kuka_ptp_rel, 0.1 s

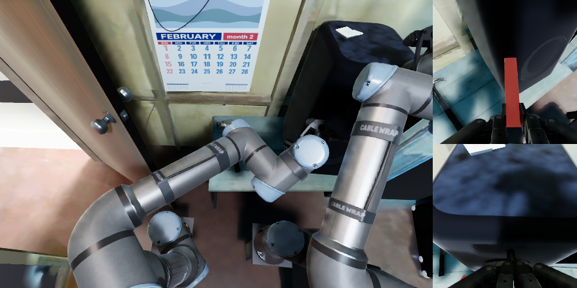R joints -106 -72 -83 -87 99 -17, 393 -417 561, 51 2 -86, 5 -100 0, 0. L joints -140 -78 -109 -53 100 -17, 265 -246 355, 45 -26 -85, -51 -86 0, 21. Camera -128 31 1078, 48 3 -88, 8 -100 2

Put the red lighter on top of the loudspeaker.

R: GRIP(0.2)
L: PTP_REL {A1 0.91, A2 0.12, A3 1.12, A4 -1.01, A5 -0.25, A6 0.89}
L: GRIP(0.0)
